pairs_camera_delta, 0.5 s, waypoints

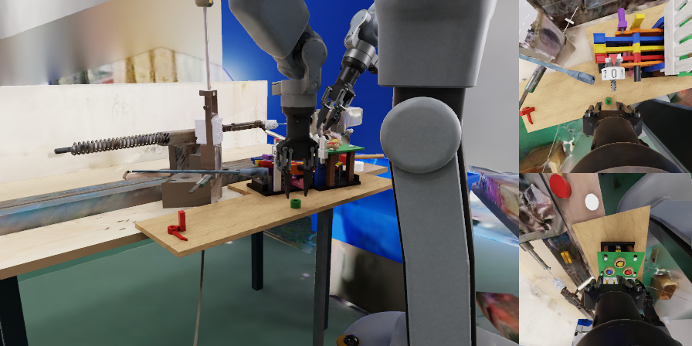R 175 -131 1102, -46 89 -1, 47 24 -85, 38. L 83 44 890, 0 97 24, 92 -10 39, 43. Camera 307, 0 -97 -25

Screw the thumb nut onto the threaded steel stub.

R: position x=+0 y=+0 z=+0 rotation rx=-0.1 ry=+0.0 rz=-0.1 | L: position x=-3 y=+18 z=+5 rotation rx=+0.4 ry=-0.6 rz=+0.1 grip=-1
